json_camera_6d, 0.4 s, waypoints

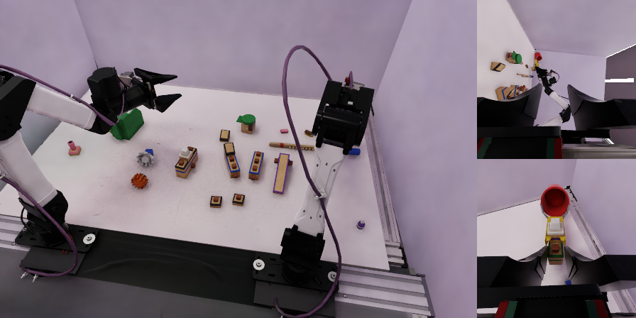R 355 -129 1055, 43 -32 85, 89 34 -32, 38. L -190 -213 904, 70 -49 52, -5 -76 -65, 57. Camera 727, 0 -70 -71
{"right": {"position": [0.355, -0.129, 1.055], "rotation": [0.183, -0.887, -0.424, 0.886, 0.336, -0.320], "gripper": 0.038}, "left": {"position": [-0.190, -0.213, 0.904], "rotation": [-0.716, -0.429, 0.551, -0.049, -0.756, -0.653], "gripper": 0.057}}

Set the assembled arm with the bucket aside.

{"right": {"position": [0.355, -0.123, 1.059], "rotation": [0.186, -0.894, -0.407, 0.886, 0.332, -0.324], "gripper": 0.020}, "left": {"position": [-0.189, -0.213, 0.904], "rotation": [-0.711, -0.435, 0.553, -0.049, -0.753, -0.656], "gripper": 0.057}}
